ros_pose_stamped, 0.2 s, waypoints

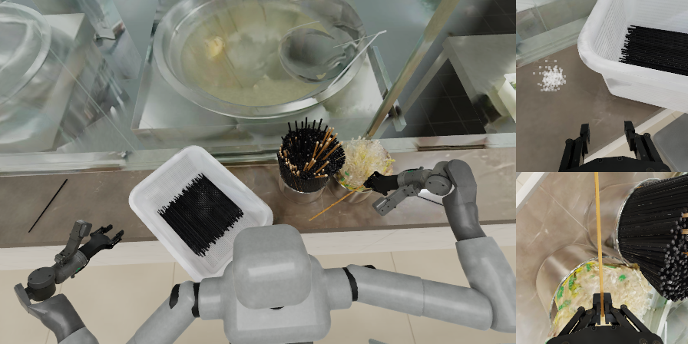R 320 -378 249, 35 42 -84, 61 57 54, 4. L 260 545 174, 71 -38 -59, -47 -88 -1, 44. Camera -27 30 1112, 45 -2 -89, -9 -100 -2
right_pose: {position: {x: 0.3202, y: -0.3777, z: 0.2485}, orientation: {x: 0.373, y: 0.883, z: 0.272, w: 0.082}}
right_gripper: {position: 0.0041}
left_pose: {position: {x: 0.2599, y: 0.5452, z: 0.1739}, orientation: {x: 0.864, y: -0.220, z: 0.439, w: 0.107}}
left_gripper: {position: 0.0445}

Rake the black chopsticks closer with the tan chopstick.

right_pose: {position: {x: 0.3131, y: -0.2942, z: 0.2141}, orientation: {x: 0.501, y: 0.782, z: 0.362, w: -0.081}}
right_gripper: {position: 0.0000}
left_pose: {position: {x: 0.2857, y: 0.5320, z: 0.1812}, orientation: {x: 0.830, y: -0.320, z: 0.457, w: 0.004}}
left_gripper: {position: 0.0436}
